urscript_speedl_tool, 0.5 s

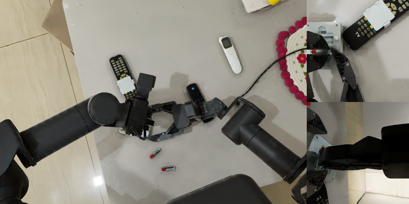R -33 1025 128, -93 28 -22, -23 0 97, 72. L -42 1017 137, 2 100 7, 97 0 -23, 10. Camera 1063, 0 98 20, 100 0 0

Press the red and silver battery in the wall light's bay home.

speedl(in_tool([-0.001, 0.000, 0.000, 0.00, 0.00, 0.00]), a=5) # right
rq_move(85) # right
speedl(in_tool([0.000, -0.001, 0.000, 0.00, 0.00, 0.01]), a=5) # left
rq_move(225) # left
